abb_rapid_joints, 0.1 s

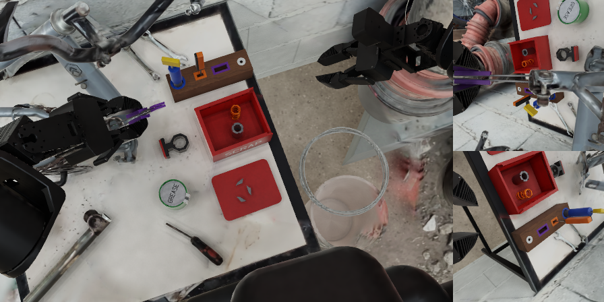R joints 96 -99 -86 -114 -57 32 34, 454 -264 172, 31 57 -77, 88 -48 0, 32. L joints 56 113 77 -130 -117 -44 37, 421 117 345, 26 -58 -77, 96 5 28, 17. Camera 160 53 1041, 22 -8 -97, -33 -94 0
T_ROB_R: MoveAbsJ [95.7,-98.9,-86.3,-113.7,-57.1,31.6,34.3], vmax, fine, tool0;
T_ROB_R: g_MoveTo 32.2;
T_ROB_L: MoveAbsJ [56.5,112.7,77.5,-129.6,-116.6,-43.8,37.2], vmax, fine, tool0;
T_ROB_L: g_MoveTo 16.7;

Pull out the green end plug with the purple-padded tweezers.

T_ROB_L: MoveAbsJ [52.8,117.6,81.6,-128.9,-108.7,-48.6,34.8], vmax, fine, tool0;
T_ROB_L: g_MoveTo 6.1;
